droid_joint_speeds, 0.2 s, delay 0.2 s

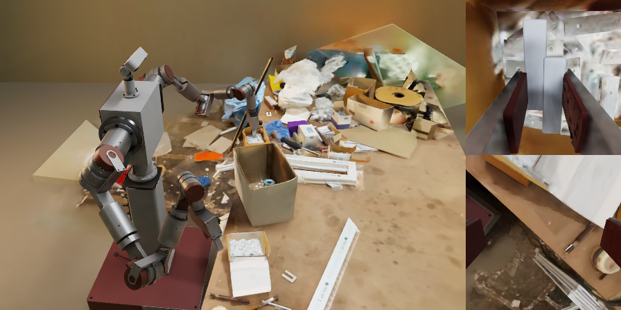R joints 140 -55 -97 -117 56 138 -9, 399 -423 176, 29 1 -96, 63 -76 18, 84. L joints -117 -54 119 -109 -42 108 -50, 495 525 73, 10 3 -99, 26 -96 0, 22. Camera 584 -1497 1311, -9 82 -56, 99 10 0

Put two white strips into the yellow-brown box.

[0.00, 0.00, 0.00, 0.00, 0.00, 0.00, 0.00, 0.00, -0.01, -0.01, 0.01, 0.02, 0.00, -0.01, 0.01, 1.00]
